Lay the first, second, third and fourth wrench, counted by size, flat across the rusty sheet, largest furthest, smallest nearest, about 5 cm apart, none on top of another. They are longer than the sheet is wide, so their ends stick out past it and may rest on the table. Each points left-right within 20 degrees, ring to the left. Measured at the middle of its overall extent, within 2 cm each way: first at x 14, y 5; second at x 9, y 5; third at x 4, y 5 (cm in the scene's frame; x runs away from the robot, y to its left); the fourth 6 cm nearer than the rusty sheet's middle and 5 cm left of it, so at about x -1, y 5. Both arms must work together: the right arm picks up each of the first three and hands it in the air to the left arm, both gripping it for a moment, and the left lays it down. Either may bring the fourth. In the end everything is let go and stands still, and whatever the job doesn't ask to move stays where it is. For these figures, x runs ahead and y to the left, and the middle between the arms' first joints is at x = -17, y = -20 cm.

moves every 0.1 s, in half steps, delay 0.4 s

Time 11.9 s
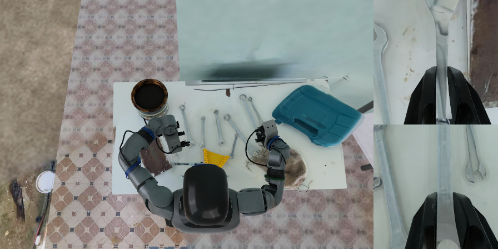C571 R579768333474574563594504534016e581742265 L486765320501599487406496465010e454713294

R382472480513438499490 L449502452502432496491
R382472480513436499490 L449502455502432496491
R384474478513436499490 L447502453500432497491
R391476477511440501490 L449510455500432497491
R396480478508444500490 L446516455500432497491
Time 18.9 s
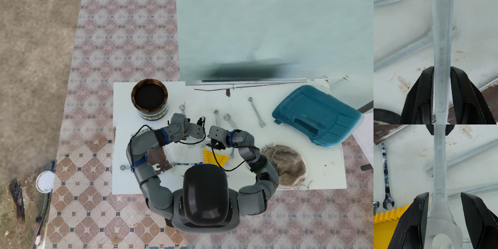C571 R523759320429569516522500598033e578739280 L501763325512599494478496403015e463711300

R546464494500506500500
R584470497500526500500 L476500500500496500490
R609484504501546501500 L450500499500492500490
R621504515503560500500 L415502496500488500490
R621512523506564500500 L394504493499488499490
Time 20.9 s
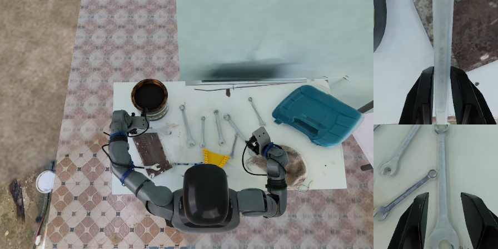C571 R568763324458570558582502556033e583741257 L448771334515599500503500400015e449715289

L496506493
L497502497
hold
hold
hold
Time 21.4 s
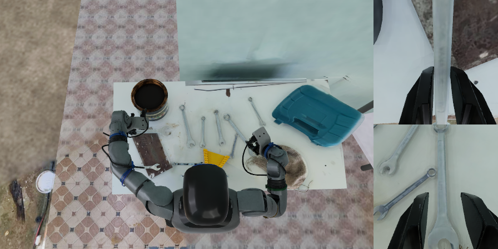C571 R568763324458570558583502556033e583741257 L447771333514599499503499400015e449715289

R497528503 L500508500
R495556507 L500518500
R494566505 L500522500
R496558504 L501526499
R496544501 L502528493
R496538501 L502532487493500501490
R496522498 L502528485491500502490
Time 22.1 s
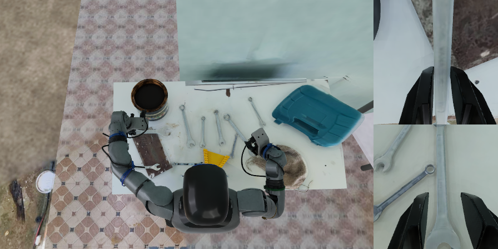C571 R568769325459570559583502556033e581743256 L447772334515599501502500400015e449715290

R496512498 L501526480489500502490
R496510496497500500466 L501526477489500502517
R496510496497500500466 L501526477489500502517
R493508493494500503480 L501526477489500502513
R493508493496500504487 L500526479487500504500
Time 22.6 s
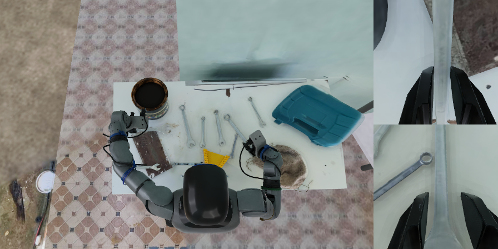C571 R568776325459569559583501556033e579745255 L447773336516599505503505400015e451716290

R493508493496500504487 L500526479487500504500
R495508494497500503487 L501526477487500504500
R495508494 L501524477489500502500
R495482494 L501494475489500502500
R496454496 L500464470489502502500
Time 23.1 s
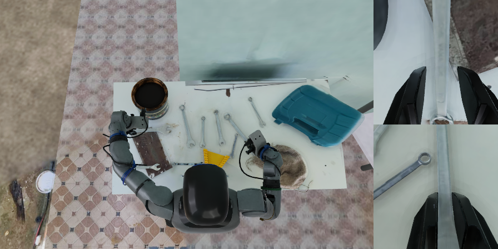C571 R568776326460569560583499556014e579745255 L447773336516599505503505400031e450716290

R469426496499488501490 L524424467492506500500
R442400504506474500490 L551394473496510496500
R396418504508454500490 L598408468496518490509
R367452496506442500490 L631432466495524486509
R352478491504436502490 L649458471495526486505
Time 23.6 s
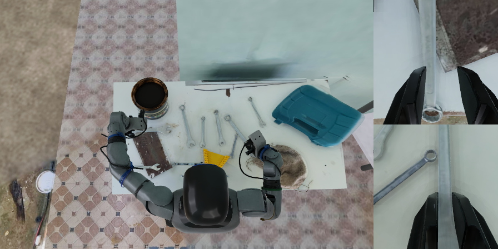C571 R567774323459572556583504556014e580744256 L446769332514599501504500400031e448714288

R352482491506436500490 L653470481496524487500
R360484491504438499490 L648484491498518489500
R369486489504442499490 L638492497499514490500
R394492490503452500490 L610496503500510492500
R413492493503460500490 L588496505500508494500
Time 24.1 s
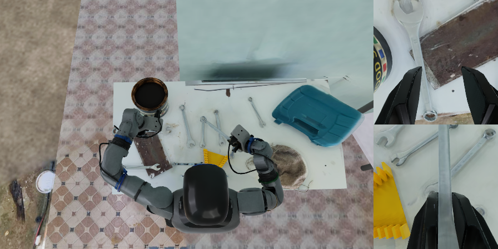C571 R543762323441571540559503581014e581741268 L468752327520598496490498401040e445705284

R449490500506476500490 L549494504e526492523
R474488504507488502490 L522494504e511490509
R491486505507496502490 L504500502
R491484508508496503490 L503502500
R491482508508496503490 L504498502
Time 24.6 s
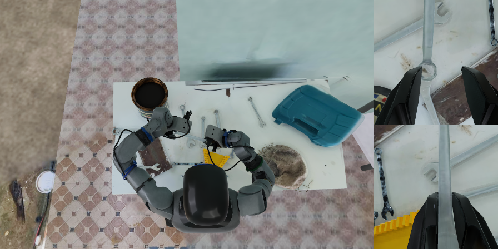C571 R519761321431571516526504596014e574740282 L493751326525597492478498402040e453706294

R492482510510496505490 L506498500
R494484508507498505490 L506498500
R495488507 L504498502
R498494504
R499496501
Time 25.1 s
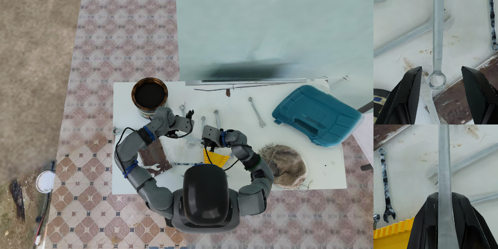C571 R518761320431571514523504597014e573740283 L495751326525597492479498402040e455705295

hold
hold
hold
hold
L513526499
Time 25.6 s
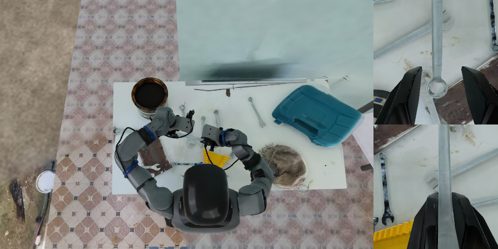C571 R517760321430570515522502597014e573740283 L495751326525596492478498402040e455705295

L527552500500504500500
L526562499
L513556499
L503534500503500503460
L499518499501500501460
L496508498501500501475
L496506498500500503488
L496506498500500503488
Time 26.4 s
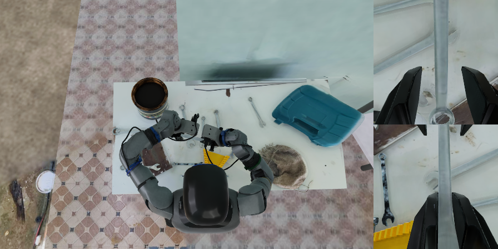C571 R517759321430570515522502597014e573740283 L500760326527596492477498403033e457710297

L495506497499500501488
L496506498
L496506498
L496504498
L496504498
L496504498
L496504498
L497502500
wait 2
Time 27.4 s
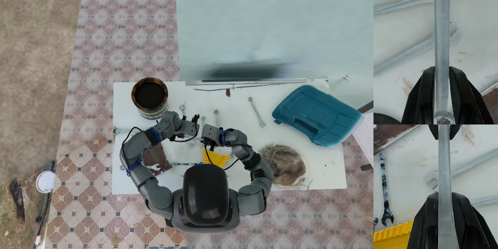C571 R517760321430570515523502597014e573740283 L500761326527596493476499403013e458711297

hold
R501500501501500499520
R501500501501500499520
R503502500499502499515 L503498500
R506508500 L511488503504502496490
R504506499 L511488503
R503506500 L508490503
R503504500 L505494503
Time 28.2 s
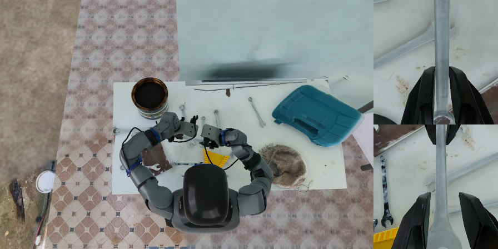C571 R516759321429569515521501598031e573740284 L499763325524597491478496403013e457711297

R519486497 L504496502
R533466495496504498500
R530460503484518501500 L476500497500498500490
R518464514470530503500 L452502495500494500490
R504484523462542502500 L417504489499490499490
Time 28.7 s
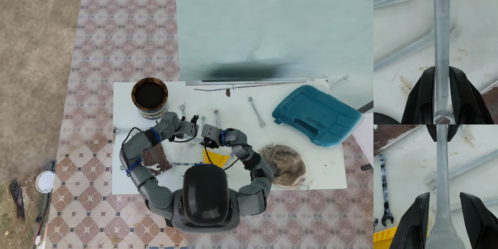C571 R517759321430570515523502597032e573739284 L499762326525596492477498403013e457711297

R496502528460542504500 L398506482497488497490
R493508517473532500500 L430504485499492499490
R490512519483538496500 L426502483499494499490
R480514523488548492500e499476520 L403504482497490497490
R462512515490556492500e481494515 L364508480497482497490
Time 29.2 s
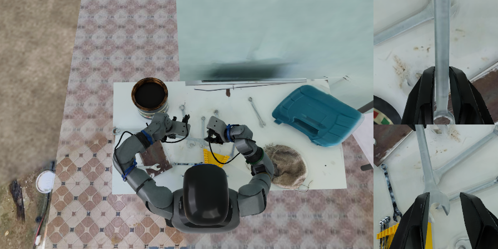C571 R521753324433572516539517590032e573735289 L488761326525597495483499401013e451710292

R453502505496560493500e477504507 L364506480499484496490
R449498506506566495500 L371514482499486496490
R452504506509570495500 L375524483500486497490
R459516502510566491500e443538479 L413546487499488499490
R470520511519558485500e443532476 L444560489497492500490
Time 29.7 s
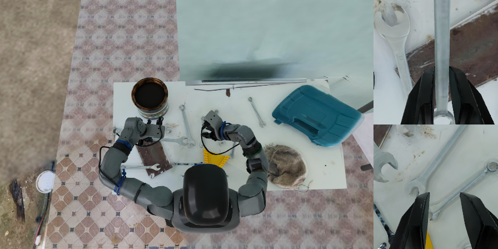C571 R519759330442577528563521575032e568735292 L465762322527596497494499400013e442708280

R465518512523552484500 L476546492
R467520514528552483500 L481524490
R481512512521534487500 L485508489
R495506507512516492500 L491508487
R500500503504502496500 L492510488
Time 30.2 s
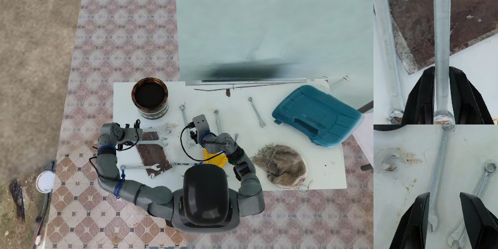C571 R509761333467575557591510539032e557742288 L446769321529596499501499400013e441711278

R496498498 L492510488
R495498497 L493506490
R495498497 L496504493
R495498497 L499502496
R496496498
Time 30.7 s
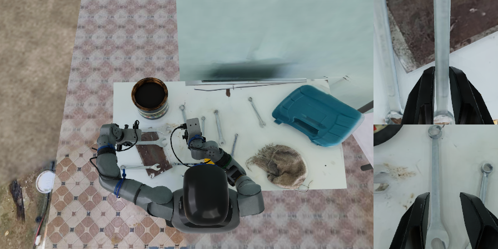C571 R506764335484571569598501522032e549745285 L445771320529596499502499400013e441712278

R496496498
R497498500
hold
hold
R492526500 L500508500
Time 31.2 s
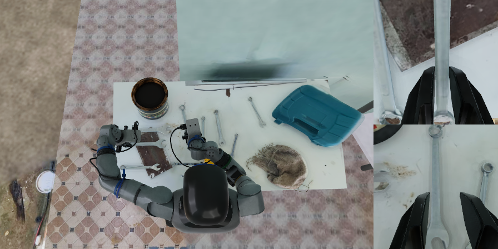C571 R506764334485571569598500522032e549745285 L444771319528596498502498400013e441712278

R484554501 L500516500
R489566502 L499520501
R494560503 L500520503
R499546501 L499518501
R503538500 L499516499
R504524502 L499510499
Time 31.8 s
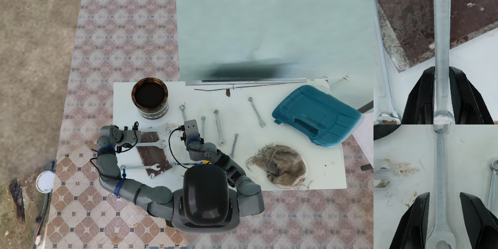C571 R504768334484571569597500523032e549745284 L444773319528596498503497400013e441713278

R506514500 L500506500
R507510499499502499468 L500504500501502501518
R506510497496502498468 L500504500501502501518
R504510496496500498482 L500504497499502501513
R504510496496500498489 L497504497
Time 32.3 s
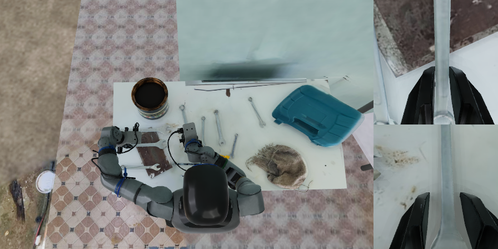C571 R503776335484570570597500523032e549746282 L444776319529596499503498400013e442715279

R504508496497500500489 L497502497
R504508496497500500489
R503508497
R504478496497498497490 L501468499
R504448496 L501436499
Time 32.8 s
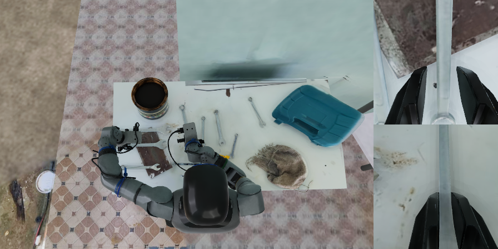C571 R503776335484570570598500522012e549746282 L444776320529596500503499400030e442714279

R511428488500472500490 L529404506501504499500
R515414487503450506490 L562390512500506494500
R517428477503432506490e565480525 L610414514500512492510
R507444469501426507490e568472522 L638446516498516491510
R511462471503426506490 L654468515498520491506
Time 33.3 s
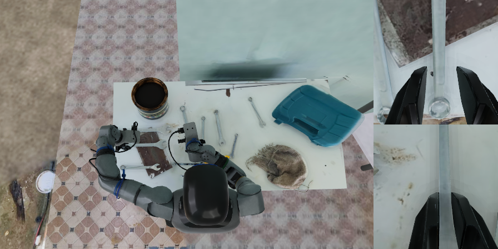C571 R505773334484572567597498525012e551745283 L443769319527596499502498400030e441711278

R517470474503428506490 L656472518499520493500
R514472474504428507490 L645474518502516493500
R514474474505428506490 L638476519502514493500
R511474477505426509490 L611478516502510493500
R510474478507426510490 L591480515502508496500
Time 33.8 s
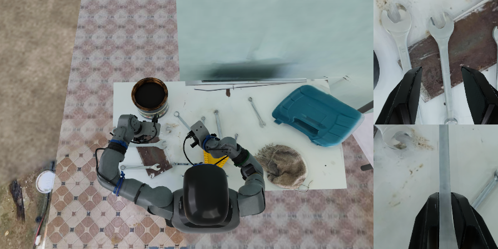C571 R511764328453573549573501568012e566739288 L469755323530595494490497401040e443705281

R502478490508452509490 L550484511
R496482501508478506490 L524488508
R491480508508494506490 L505490506
R495480515508498503490 L507490507
R495480515510500505490 L508490506
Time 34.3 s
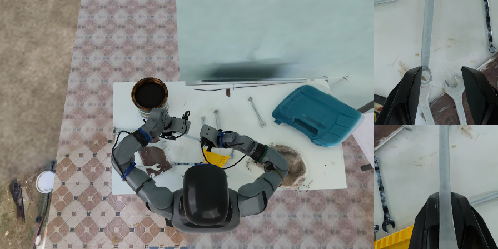C571 R517762321433572517529505596012e582725289 L495752325532594490478497402040e452706293

R496480517510500505490 L507490505
R496484514508500503490 L505492503
R498490510 L505494503
R500494506 L503496503
R500496503
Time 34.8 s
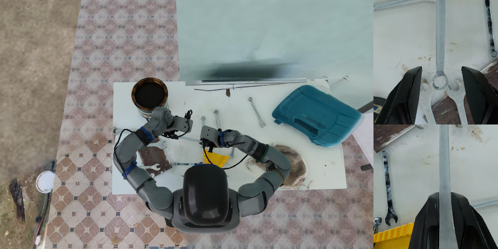C571 R516761320431571512522504597012e583724290 L496751326532594490479497402040e453706294

hold
hold
hold
hold
L514526498500502500500
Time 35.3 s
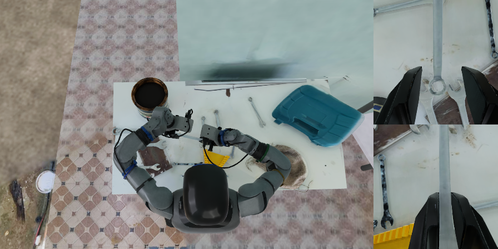C571 R516760321430570515522502598012e583723290 L496751326533594491479498402040e454706294

L527552497500504497500
L524562497
L514558498
L503536500501500504460
L499520499500500503460
L494510500500500503475
L496508498500500503489
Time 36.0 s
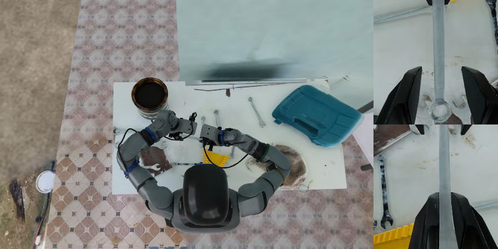C571 R516759322430570515522501598012e583723290 L501758325536593490477498403040e455710296

L495508497500500503489
L495508497500500503489
L494508500
L493506498
L493506498
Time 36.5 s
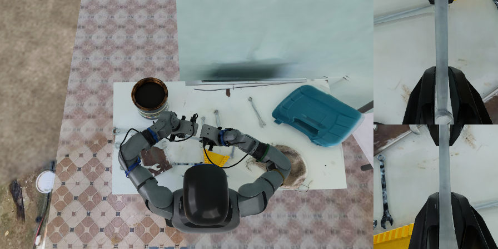C571 R516760322430570515522501598012e583723290 L502760326535593491477499403012e456712296

L495506497
L496504498
L494504500
L494504500
L496502498
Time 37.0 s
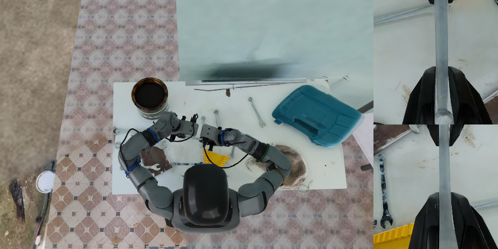C571 R516760322430570515522501598012e583723290 L502760326535593491476500403012e456712296

L496502498
L496502498
L497502500
L497502500
L496502498
L496502498
L497502500
R500500500500502500520 L497502500
R500500500500500500520 L497502500
R503504500499502499515
R506510497 L511488503
R504508499 L511488503
R503506497 L508490503
R500506497 L507492502
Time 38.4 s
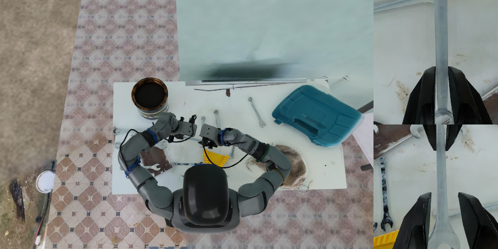C571 R515758322429569515521500598029e583723290 L500763325532594490478497402012e456712296

R517486495 L506496500
R534468493500502503500
R563454492505510512500 L476500492500498500490
R580448493507518520500 L453500483500494500490
R586452500513526529540 L419502470499490499490
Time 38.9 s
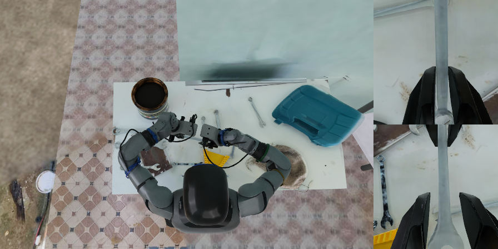C571 R516759322430570515522501597030e584723288 L501761326534594491477499403012e455712295

R579452507517528533540 L403506458497488497490
R563460513518526532537 L386506454499486499490
R554460518518522526519e513494437 L384504451500488497490
R530470516515512516508e506504465 L378502451500488497490
R515478514511506506500 L375504451500488494490
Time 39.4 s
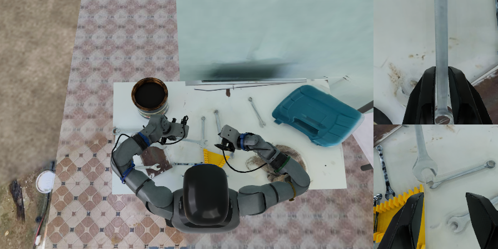C571 R534754320428564527537503593053e594716275 L490761323534594493483499401012e449710289

R502488509508500500500 L379512455500486494490
L382520456500486497490
L411540464499488499490
L436556474499490499490
L466560483497494500490
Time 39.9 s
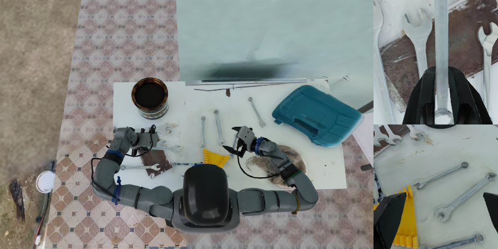C571 R543749322424551541548502588081e598715263 L461762312535594497496499400012e439705271

L479554486
L486542488e500528500
L487538485496498504490e499526499
L488518495
L487506501
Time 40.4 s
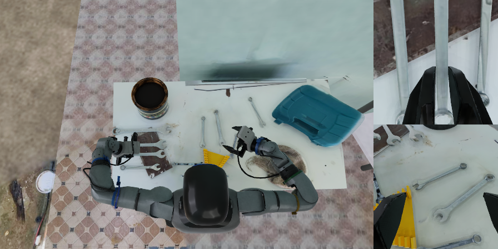C571 R543749322424550541548501588081e598715263 L447771308538593500501500400012e438707268

L489506491497496503518
L491508490496496501518
L491508487496498501513
L491508487
L492506488
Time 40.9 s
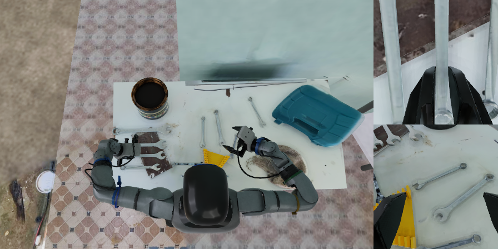C571 R543749322424550541548501588081e598715263 L447775308538593500501500400013e438711269

L493504493
L496502493
L500468497
L503434500
L521398511500500494540
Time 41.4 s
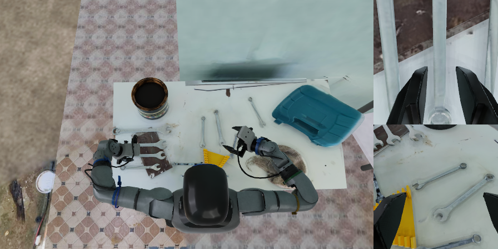C571 R543749322424550541548501588081e598715263 L446776307537593500502499400028e438711268

L537380520501500489540
L544394525501500486539
L543414524499500487520
L528450513500500492508
L514476506
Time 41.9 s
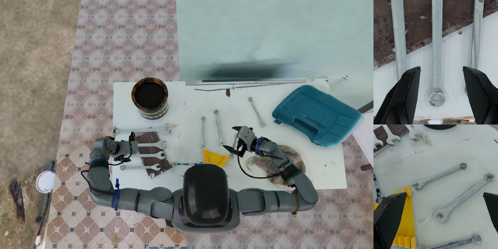C571 R543749322424550541548501588081e598715263 L446764307537593499503498400052e438705266

L505492503
L504496504
L504496504
L503496506
L503496503
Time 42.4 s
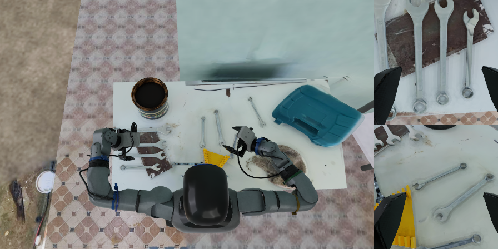C571 R543749322424550541548501588081e598715263 L452750310543590499503498400081e438701265

hold
hold
hold
L488512519502500509477
L475524538503500516477
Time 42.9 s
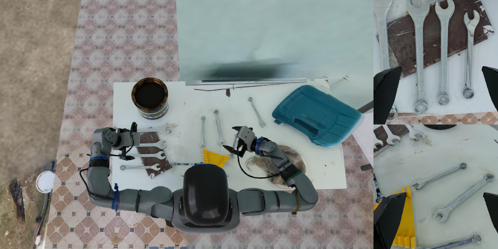C571 R543749322424550541548501588081e598715263 L452750311543590500503498400081e438702266

L451540565505498530487
L435550577507496537500
L434558576506496540500
L433562566505496539500
L447562545501496531500
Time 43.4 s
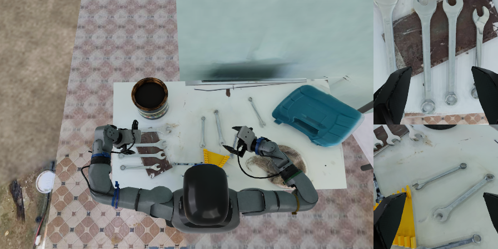C571 R543749322424550541548501588081e598715263 L451753315540592501502500400060e439704269

L460558530500496524500
L472536511501498516500
L484514503501500510500
L489502499500502506500
L493502498
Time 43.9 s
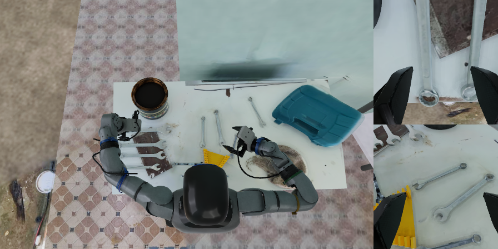C571 R543749322424550541548501588081e598715263 L442765331519598505503505400058e445713284

L495502497
hold
hold
hold
hold
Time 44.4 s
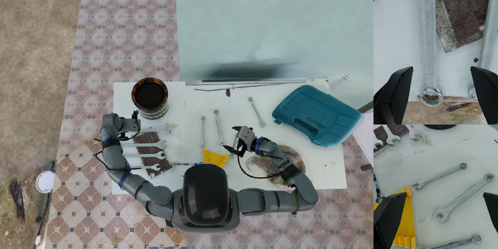C571 R543749322424550541548501588081e598715263 L440768332515599506504506400058e447715286

hold
L499514501
L499530501
L497536500
L496534498
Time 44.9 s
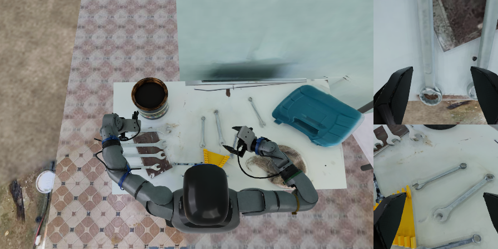C571 R543749322424550541548501588081e598715263 L440769332513599505502505400058e447715286

L496528498
L496524496
L496514496
L497510497
L499508496499500501460
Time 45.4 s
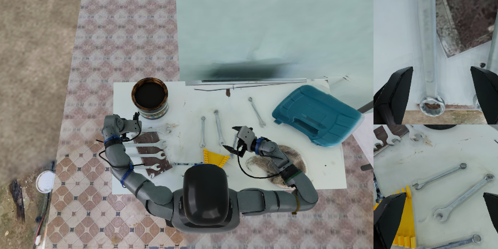C571 R543749322424550541548501588081e598715263 L440774333514599506503506400058e449718288

L499504496499500501460e497500497
L500502497500500500460
L502504496499500499476
L503504497499500499484
L503502497499500499484
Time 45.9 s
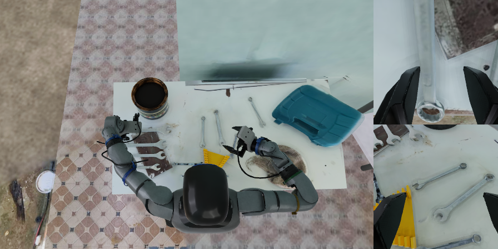C571 R543749322424550541548501588081e598715263 L439776333513599506503506400034e451719290

L503502497499500499484
L501502499
hold
hold
hold
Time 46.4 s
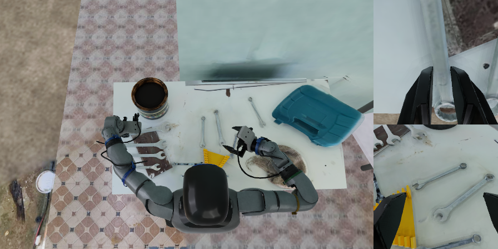C571 R543749322424550541548501588081e598715263 L439776332512599506503506400017e450719290

hold
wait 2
L501496499
L501490499
L501484499
L499480501
